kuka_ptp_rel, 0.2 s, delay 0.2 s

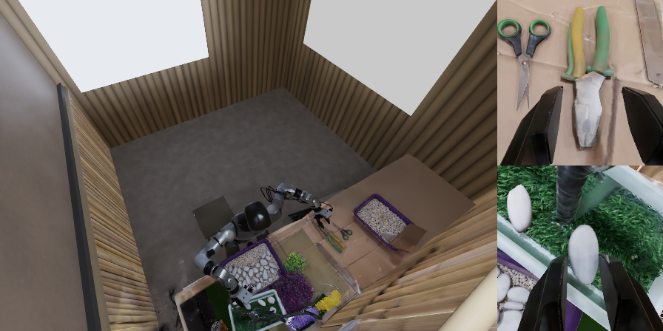R joints -75 -79 25 -10 97 75 -7, 334 -169 152, 62 26 -74, 51 -85 12, 22. L joints 58 51 66 -6 -69 30 -30, 121 447 73, 78 20 -60, 26 -97 2, 46. Camera 456 -201 1433, -55 22 -80, 38 93 0

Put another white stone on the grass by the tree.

R: PTP_REL {A1 1.88, A2 0.19, A3 -0.06, A4 -0.59, A5 0.96, A6 -1.79, A7 -1.94}
R: GRIP(10.6)
L: GRIP(45.7)
